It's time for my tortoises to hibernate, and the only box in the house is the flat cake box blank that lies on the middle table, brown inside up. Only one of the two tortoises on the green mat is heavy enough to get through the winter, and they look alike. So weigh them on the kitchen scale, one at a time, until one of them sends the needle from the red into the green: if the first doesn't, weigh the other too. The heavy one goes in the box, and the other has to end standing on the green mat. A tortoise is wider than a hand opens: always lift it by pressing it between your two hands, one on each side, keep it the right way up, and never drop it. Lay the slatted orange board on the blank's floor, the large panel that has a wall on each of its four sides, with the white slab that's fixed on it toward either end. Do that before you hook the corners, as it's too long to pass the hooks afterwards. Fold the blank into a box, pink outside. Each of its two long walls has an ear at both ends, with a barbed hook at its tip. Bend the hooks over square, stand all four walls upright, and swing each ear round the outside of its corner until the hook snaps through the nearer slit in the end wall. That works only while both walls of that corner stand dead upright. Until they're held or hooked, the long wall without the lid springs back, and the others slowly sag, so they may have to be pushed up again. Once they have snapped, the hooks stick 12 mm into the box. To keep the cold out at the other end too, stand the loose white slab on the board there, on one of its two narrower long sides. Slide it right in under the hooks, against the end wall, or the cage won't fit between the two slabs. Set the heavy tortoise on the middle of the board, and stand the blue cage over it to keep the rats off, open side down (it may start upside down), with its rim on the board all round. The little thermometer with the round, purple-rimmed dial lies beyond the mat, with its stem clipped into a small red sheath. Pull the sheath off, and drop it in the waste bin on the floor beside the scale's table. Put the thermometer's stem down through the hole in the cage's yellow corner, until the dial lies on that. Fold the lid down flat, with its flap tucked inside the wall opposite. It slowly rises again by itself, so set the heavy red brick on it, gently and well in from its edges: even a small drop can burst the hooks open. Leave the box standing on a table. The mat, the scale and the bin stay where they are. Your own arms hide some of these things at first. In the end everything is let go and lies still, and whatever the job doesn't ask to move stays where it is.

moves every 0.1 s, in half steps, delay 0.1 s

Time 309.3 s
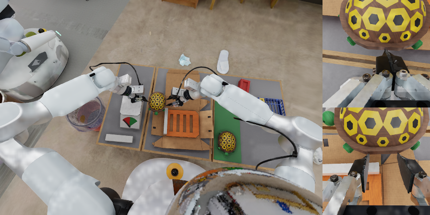C569 R504706336435576506510500600037e618635270 L477706336555583499497501400000e388604271

R381470490500496516500 L459488496499508496500
R383470489500496516500 L459486496499508496500
R381468490502496516500e444510533 L457486496499508494500e487512480
R381468490502496516500e444506533 L457488496499508494500e489514481
R383474489502496514500 L459496498499506494500
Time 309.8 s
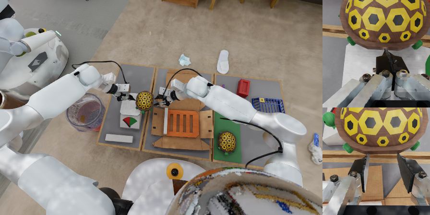C569 R487706337431572508512501599037e609639275 L460706338554584498495501400000e385604265

R383478491502496514500 L460502500499506496500
R393480486502496514500 L469504497499506496500
R397490485502496514500 L475518496499508494500
R400500483500496514500e442512519 L479530495499508494500
R418492482502494512500e456500517 L495524493497506496500
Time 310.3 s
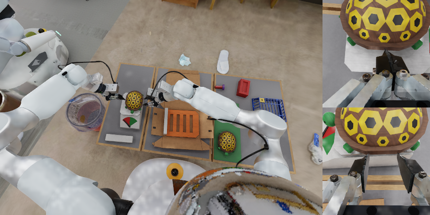C569 R471710339429570510514500599037e597643279 L444708340554584498493502400000e384606263

R439492483502492510500 L519516491497506494500
R447490486502494510500 L528516496499506494500
R453492483501494508500 L529516494499504494500
R459492480501494508500 L533512489499504494500
R469490482501496506500 L526506488497506494500
